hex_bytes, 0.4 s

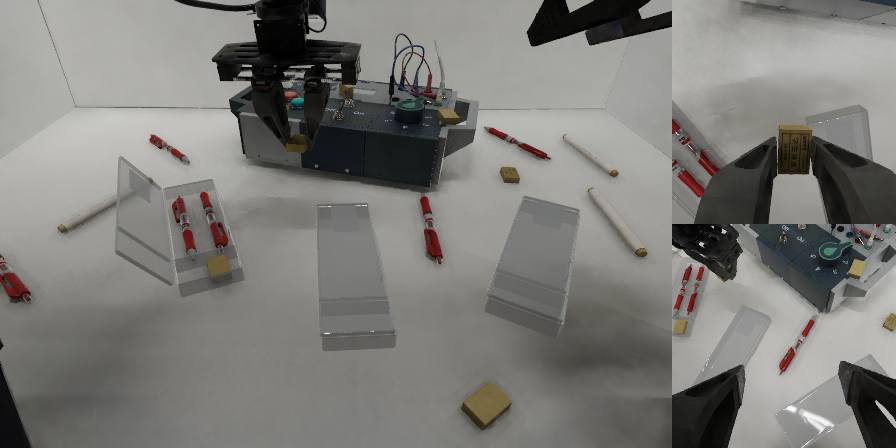R 174 57 316, -41 69 59, 87 9 49, 68. L -46 196 448, 5 99 13, 98 -3 -19, 21. Camera 312, 0 59 81, 100 0 0

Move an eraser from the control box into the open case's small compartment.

80080080080080080000057C69185686F7E2598FFF
